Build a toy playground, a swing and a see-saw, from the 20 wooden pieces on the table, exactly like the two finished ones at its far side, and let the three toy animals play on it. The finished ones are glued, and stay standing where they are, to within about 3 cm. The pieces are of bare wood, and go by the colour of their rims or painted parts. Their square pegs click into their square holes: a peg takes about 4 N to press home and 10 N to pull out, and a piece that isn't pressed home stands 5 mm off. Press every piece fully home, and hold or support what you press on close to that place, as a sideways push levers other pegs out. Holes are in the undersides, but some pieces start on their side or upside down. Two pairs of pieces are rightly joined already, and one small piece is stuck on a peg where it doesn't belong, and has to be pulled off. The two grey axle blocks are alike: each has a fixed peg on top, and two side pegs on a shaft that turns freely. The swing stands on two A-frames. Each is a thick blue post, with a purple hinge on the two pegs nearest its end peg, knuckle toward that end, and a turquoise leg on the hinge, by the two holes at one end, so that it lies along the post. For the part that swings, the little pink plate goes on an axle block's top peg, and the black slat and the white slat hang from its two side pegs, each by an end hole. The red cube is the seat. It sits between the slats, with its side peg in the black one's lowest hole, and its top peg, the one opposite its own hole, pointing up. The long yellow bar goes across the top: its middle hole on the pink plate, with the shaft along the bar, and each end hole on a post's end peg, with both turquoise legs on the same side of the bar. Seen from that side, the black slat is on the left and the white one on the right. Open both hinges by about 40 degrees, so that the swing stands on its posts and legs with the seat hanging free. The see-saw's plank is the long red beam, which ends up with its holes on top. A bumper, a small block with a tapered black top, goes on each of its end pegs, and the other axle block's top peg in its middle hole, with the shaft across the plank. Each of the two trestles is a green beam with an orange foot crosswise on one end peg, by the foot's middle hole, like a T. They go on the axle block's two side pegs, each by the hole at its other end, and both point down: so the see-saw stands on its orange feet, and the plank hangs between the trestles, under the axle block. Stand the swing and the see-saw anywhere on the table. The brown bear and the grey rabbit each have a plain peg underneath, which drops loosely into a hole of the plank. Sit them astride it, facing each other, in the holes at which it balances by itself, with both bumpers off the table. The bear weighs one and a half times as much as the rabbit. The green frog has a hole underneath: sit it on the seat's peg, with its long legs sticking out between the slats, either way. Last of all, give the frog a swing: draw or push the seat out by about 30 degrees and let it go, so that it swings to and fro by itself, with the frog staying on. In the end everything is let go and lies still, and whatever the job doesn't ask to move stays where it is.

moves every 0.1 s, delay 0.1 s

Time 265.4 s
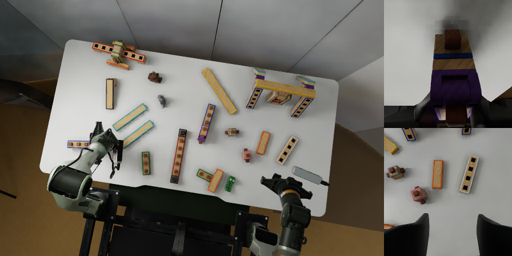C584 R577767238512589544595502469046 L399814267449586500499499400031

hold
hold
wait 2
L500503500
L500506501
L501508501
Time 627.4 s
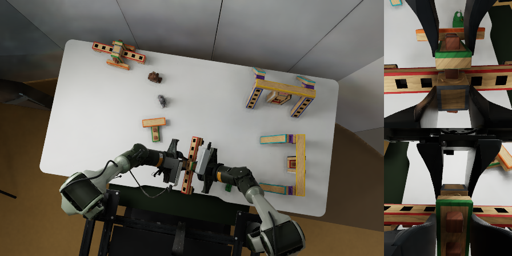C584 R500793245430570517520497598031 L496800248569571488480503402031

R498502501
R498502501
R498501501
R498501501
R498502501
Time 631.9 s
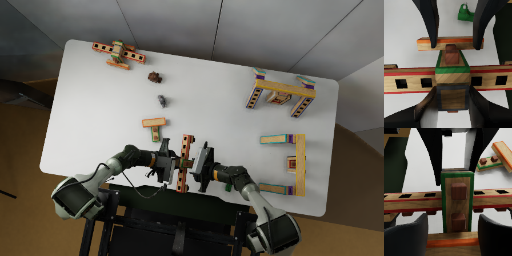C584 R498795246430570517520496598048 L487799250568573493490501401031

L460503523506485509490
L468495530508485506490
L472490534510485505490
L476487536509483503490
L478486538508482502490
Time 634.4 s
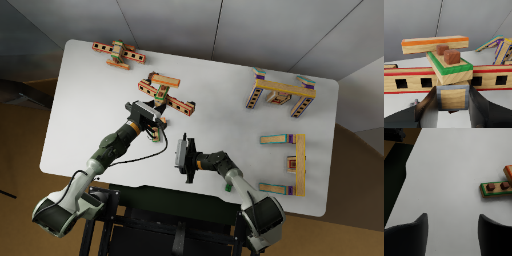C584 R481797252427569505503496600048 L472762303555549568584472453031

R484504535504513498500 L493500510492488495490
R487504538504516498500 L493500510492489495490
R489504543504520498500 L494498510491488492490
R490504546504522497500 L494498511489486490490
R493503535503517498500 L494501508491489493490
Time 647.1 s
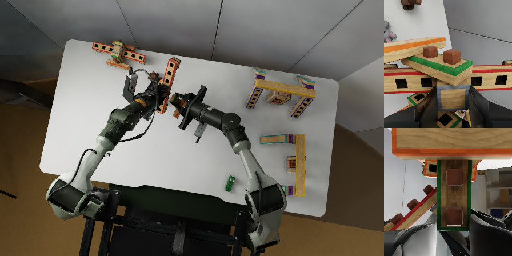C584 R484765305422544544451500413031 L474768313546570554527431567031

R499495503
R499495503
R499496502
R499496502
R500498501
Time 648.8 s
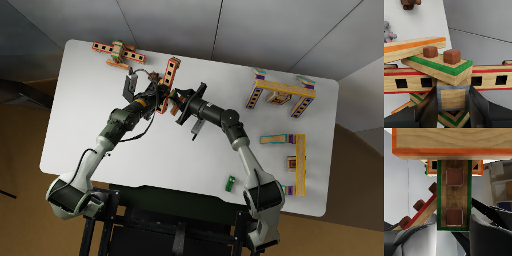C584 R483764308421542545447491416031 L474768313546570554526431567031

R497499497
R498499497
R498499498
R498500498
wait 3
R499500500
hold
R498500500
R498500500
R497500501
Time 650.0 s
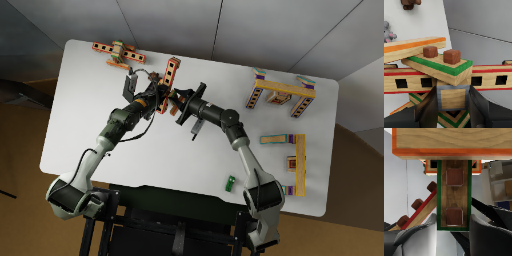C584 R482764307421542545447490416031 L474768313546570554526431567031

R498501501
R498501501
R499501501
R499500502
R499500502
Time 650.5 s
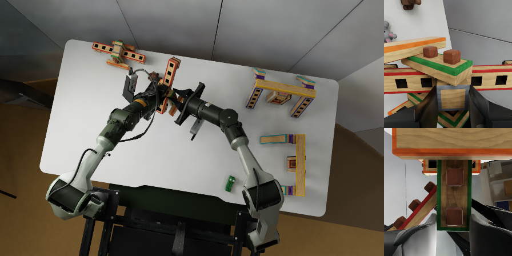C584 R481764308420542544448490415031 L474768313546570554526431567031

R499500502
R498501502
R497501502
R497501502
R497500502
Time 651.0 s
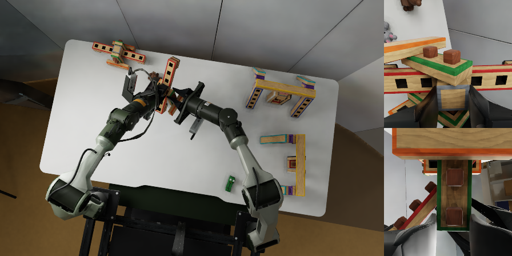C584 R481764308420541544448490415031 L473768313546570555526431567031

R498500501
R498500501
hold
hold
hold
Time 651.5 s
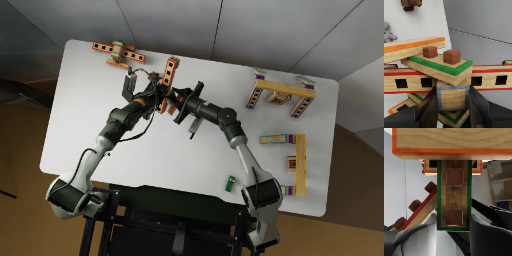C584 R480765308420542544448490415031 L473768313546570554526431567031

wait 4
R503500499
R505499497
R507500496
R509499495
R509498495
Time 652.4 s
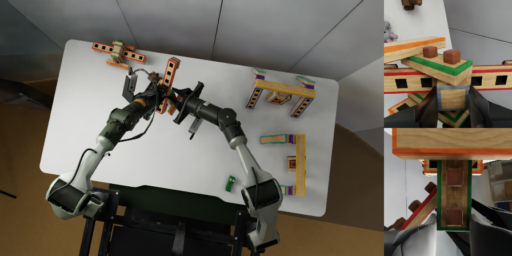C584 R481765308421542544447490416031 L474769313546571554527431567031

R509498495
R508498496
R506496498
R505495499
R505495500
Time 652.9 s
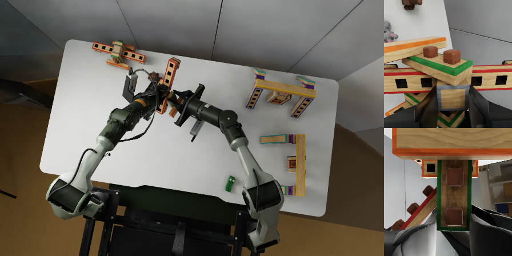C584 R481766306421543544448490415031 L474769313546571554527431567031

R506495500
R505495500
R505496500
R503498500
hold
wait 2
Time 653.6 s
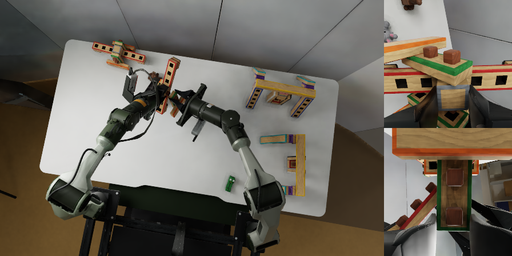C584 R483764307421542544448490415031 L474769313546570554527431567031

hold
R499500500
R498500500501500499490
R497500501
R496500502
R497500503
R497500503
R497500503
R497501502
R498501502
R498502502
R500503502
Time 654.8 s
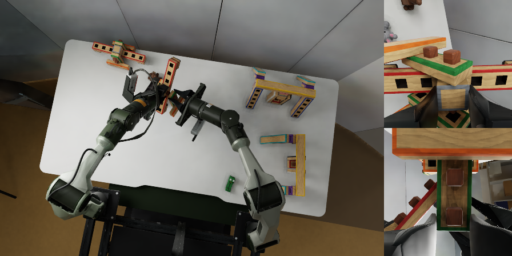C584 R482763307420541544448491415031 L474769313546570554527431567031

R500503502
R500504501
R500503500
hold
hold
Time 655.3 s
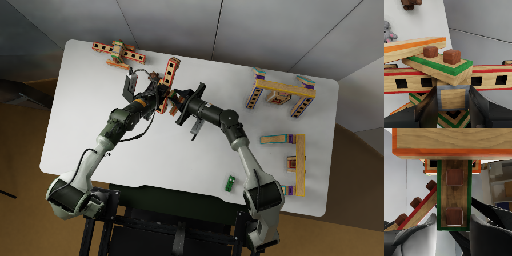C584 R482764307421542545448492415031 L474769313546570554527431567031

hold
R499501500
R499501501
R498501501
R498501501
R498500502
R498499502
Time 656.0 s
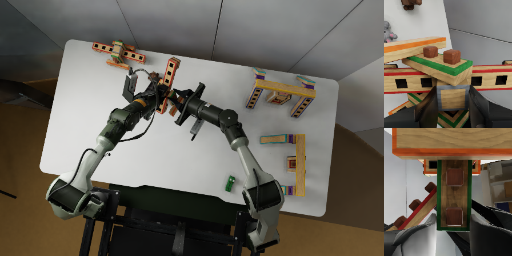C584 R481765307421542544448491415031 L474769313546570554527431567031

R499499502
R499499501
R498499501
R498499501
R497499502
R496500502
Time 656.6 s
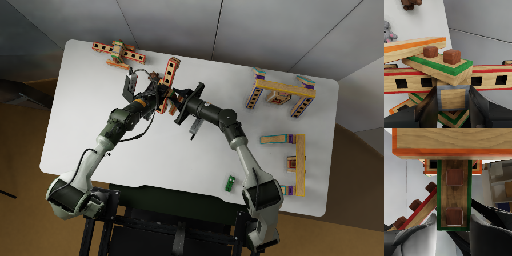C584 R481765308421542545447491415031 L474769313546570554526431567031

R497500501
R498499501
hold
hold
hold
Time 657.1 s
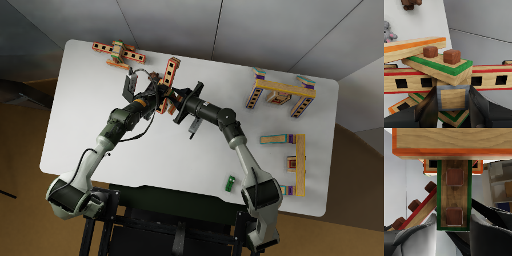C584 R480765309421542545447491415031 L474769313546570554526431567031

hold
R497500500499499500490 L503500498
R494500499 L505499497500500499490
R492500499 L506499496
R490500498500498501490 L508499493499502499490
R490501497 L508500493
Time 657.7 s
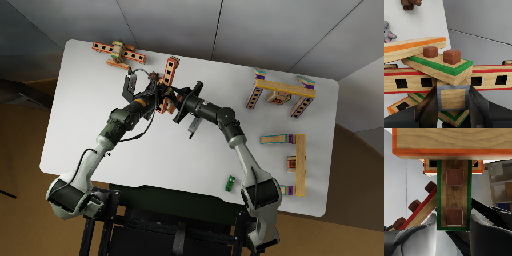C584 R480765309421542545447491416031 L473768313546570555525431568031

R491501497 L508500493
R492501496 L508500493
R493500496 L508500493
R495501496 L506501494
R497501497499499501490 L503501496500501500490
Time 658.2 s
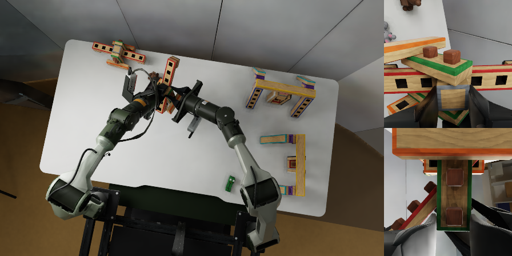C584 R479765310421542545447491415031 L474768313546570555525430567031

R499501498 L500501498
R500501498500500500490 L499502499
R500501498 L499502499
R500501498 L501501498
R500501498 L502501498
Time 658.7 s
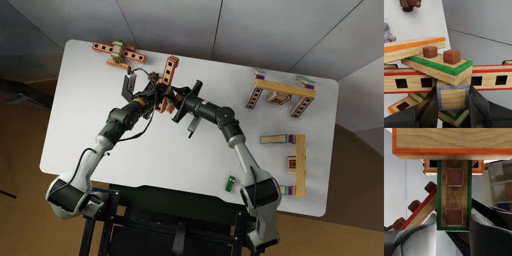C584 R479765310421542545447492415031 L473768314546570555525430567031

R500501498 L502501497
R500501498 L502501497
L502501498
L502501498
L502500498
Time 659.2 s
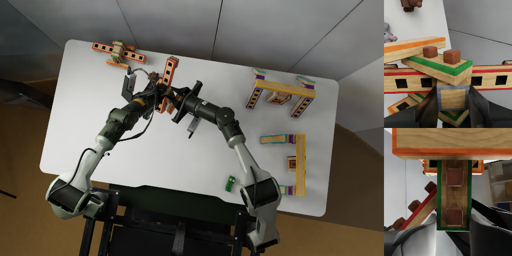C584 R479765309421542545447491415031 L473769314546570555525431567031

L502499499
L502499499
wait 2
R496499499499499500490 L505498497
R494499499499498501490 L509498494499501499490
R492498498499497501490 L511497493
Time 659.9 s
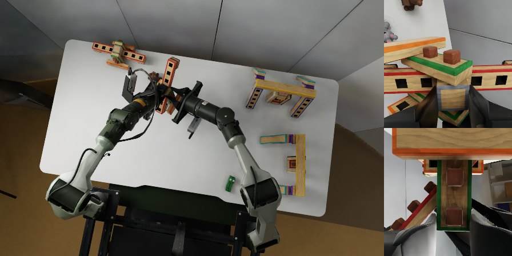C584 R479765309421543544447491415031 L474769313546570554525431568031

R492498498 L508498494
R492498498 L507498495
R492499498 L507498495
R492499498 L507499495
R493499498 L508499495
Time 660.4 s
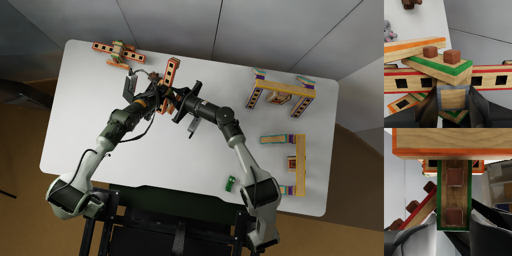C584 R479765309421543544448491415031 L474769313546570555525431567031

R493499498 L508499495
R493499497 L508499495
R493499498 L508499494
R494499498 L508499494
R495499498 L506499496
R497499499500499501490 L503500498
R499500499 L501500500500501500490
R501500500500499500490 L499501501
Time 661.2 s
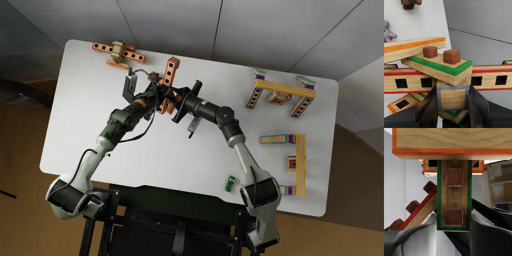C584 R479765309421543544448491415031 L474769313546570555525430567031

L498501501500500501490
L498501501
L498501501
L498501501
L498501501
L498501501
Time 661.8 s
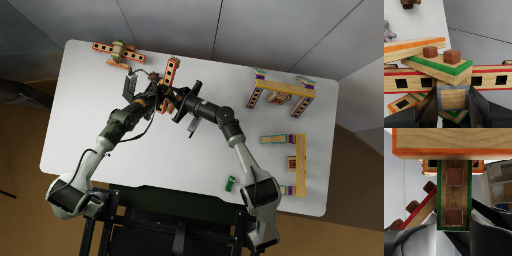C584 R479765309421543544448491415031 L474768313546570555525430567031

L498501501
L498501501
hold
hold
R501500500500500500520 L490505500498499502490
R501500500500500500520 L481510499496498504490
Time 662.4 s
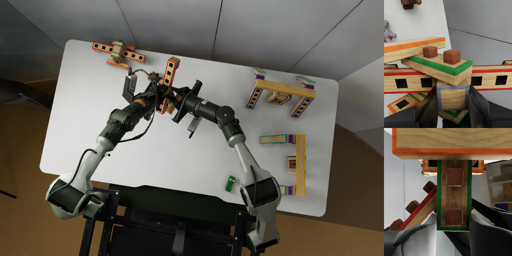C584 R479765309421543543449491415032 L474769313546570555525431567031

R501500500500500500517 L470515497494497507490
R502500502 L460520495492496508490
R513496497 L455523493491495509490
R524491491501502498500 L454524491490494509490
R535491484505499493500 L456523489490495509490
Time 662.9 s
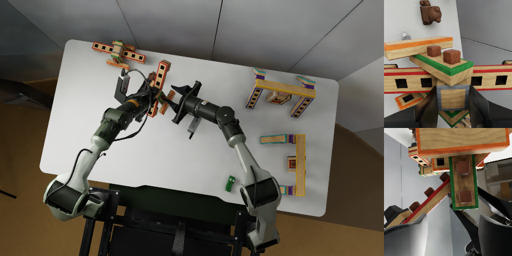C584 R479765308420543542450490414049 L464773311539577550529438573031

R542491481509496489500 L458522488490494508490
R534495485509496489500 L467518489492495506490
R533499484510494487500 L466519487491495505490
R534502482512493485500 L463520485490494506490
R536504478514491482500 L458522481488494507490
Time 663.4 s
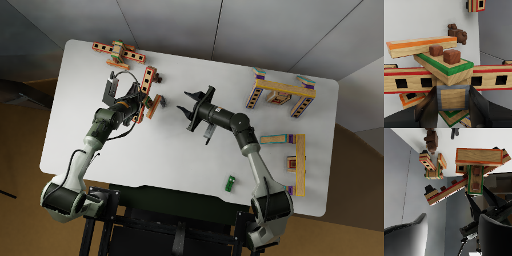C584 R492762301423549542455505411049 L451779307529585544530448580031

R538504478515491481500 L457523479487494508490
R539504479515490480500 L457524476487494508490
R539503479514490480500 L458524474486494507490
R538504478514490480500 L459524472486494507490
R538504478514490480500 L460523470485494507490
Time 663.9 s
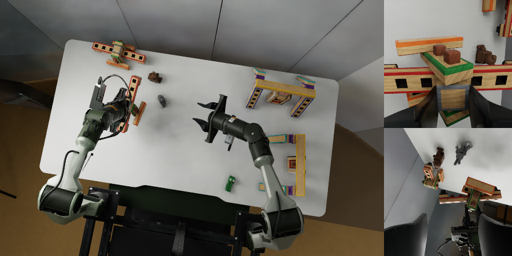C584 R506762292430559541473531409049 L436786300518593533530463588031

R538504477514489480500 L462522468485494507490
R538504477513489480500 L462522466485493507490
R538504477513489479500 L463522464484493506490
R538504477512489479500 L464522462484493506490
R538504477512488479500 L467523461483493505490
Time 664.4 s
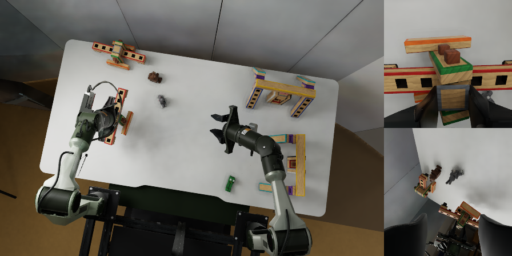C584 R520763283440568542498551414049 L423793290508598518526480594031

R538504477511488479500 L469524460483494505490
R537504476511488479500 L476528467486495504490
R537505476510488478500 L482532473489496503490
R537505476510488478500 L489526481491497502490
R537504476510488478500 L492517487494497501490
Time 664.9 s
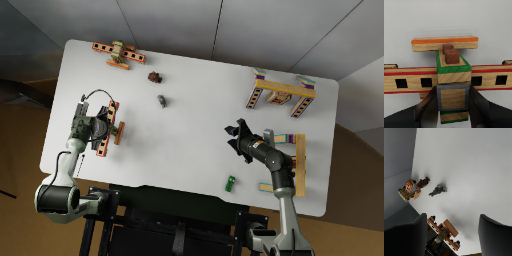C584 R535764273454578543530559425049 L414801280502600504523496597031

R537504476509488478500 L494509491496497501490
R537504476508488478500 L494508491496497501490
R537504475507488477500 L494508491496497500490
R537504475507488477500 L495508491496498500490
R537504475506488476500 L496506492497498500490
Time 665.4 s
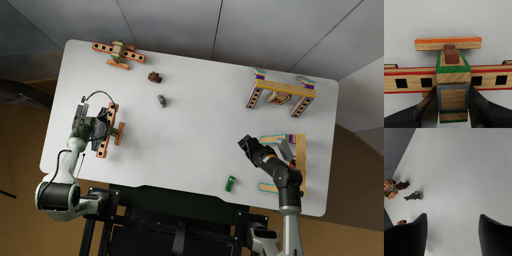C584 R547764263468584544556555438049 L414802279502600503522497598031

R537504474505488476500 L498504495
R537503473504488476500 L499502497
R537503473503488476500
R537503472502488476500
R535504472502489477500
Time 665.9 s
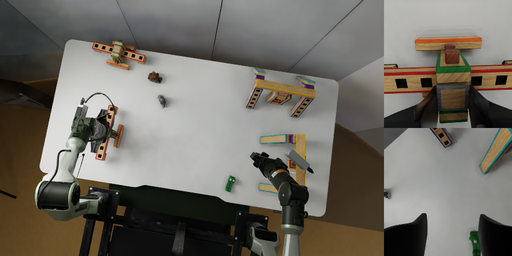C584 R560765253486588545580537452049 L413803278501600501521499598031

R525503480501492483500
R522503483500493485500
R520502484500494486500
R520502484500494486500
R517502486500495488500
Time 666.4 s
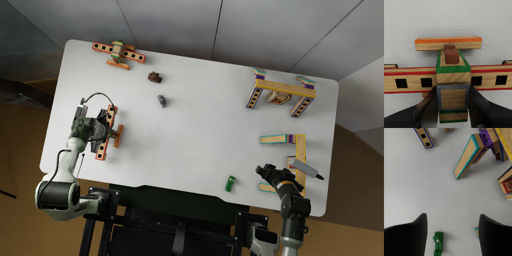C584 R570766244502589545591517463049 L413803278501600501521499598031

R514502488500496490500
R512502490500497492500
R511501491500497493500
R510501492500497493500
R510501492500497493500
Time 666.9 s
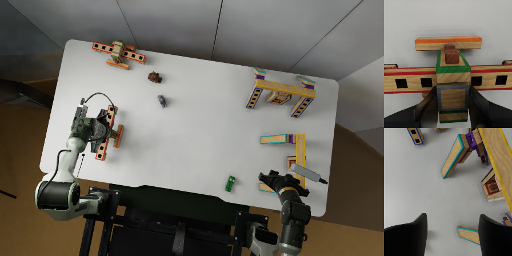C584 R574766240508589545594508467049 L413803278501600501521499598031

R510502492500498494500
R508502494500498495500
R506502496500499496500
R504501498
R503501499
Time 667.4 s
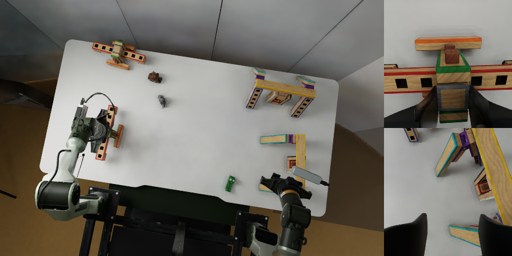C584 R576766238511589544595503469049 L413803278501600501521499598031

R502501499
R502501500
hold
hold
hold
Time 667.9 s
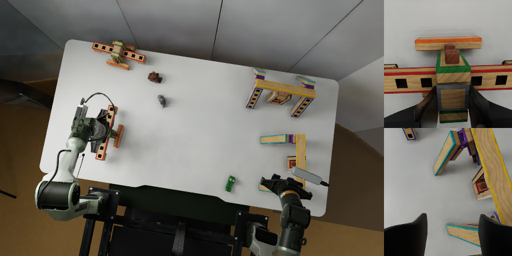C584 R577766238512589543595502470049 L413803278501600501521499598031

R501499502
R501499502
hold
hold
hold
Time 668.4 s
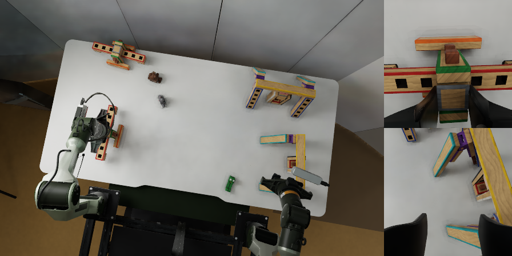C584 R577766238513589544595501470049 L413803278501600501521499598031

hold
L500503500
L500506500
L501508500
L501508500
L501505500
L501503500
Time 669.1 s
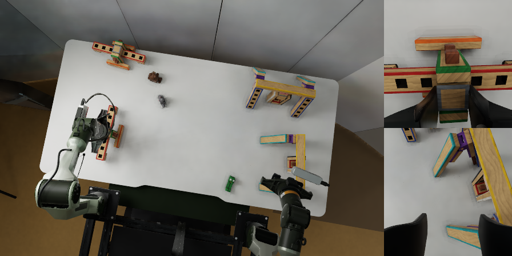C584 R577766238513589544595501470049 L413805278501600501520499598031

hold
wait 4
L500501500499501500520
L500501500499501500520
L500501500499501500517
hold
